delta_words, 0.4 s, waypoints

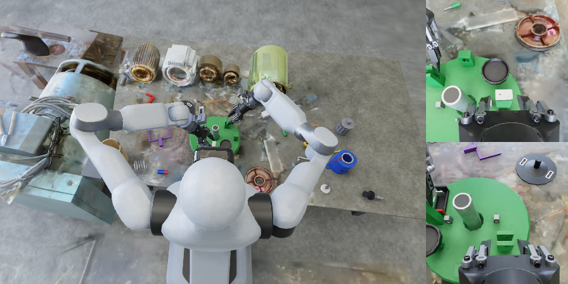R 100 1178 750, -49 87 4, 8 1 100, 48. L 12 1159 595, 50 87 -4, -8 0 -100, 48. Camera 1291, 1 89 46, 100 -1 0

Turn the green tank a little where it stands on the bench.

R left 6 down 12 away 2 tipaway 0 close 1 L right 6 down 12 near 1 close 1
